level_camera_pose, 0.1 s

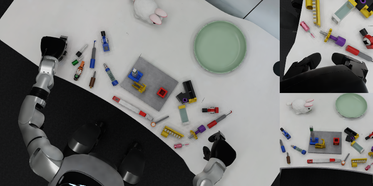R 245 1323 -88, -29 94 18, 51 -1 86, 21, tips -10 61 133, -11 91 131, -47 33 64. L -298 1382 257, 0 100 0, 34 0 94, 23, tips 5 66 124, 7 96 130, 44 39 55. Camera 1392, 0 100 7, 100 0 0
R561831228471594518551499586021t500500500i500500500m500500500 L426845314500600500534500594023t500500500i500500500m500500500

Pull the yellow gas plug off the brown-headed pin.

R561831228471594518551499586018 L426846314500600499534501594036t500498500i500502501
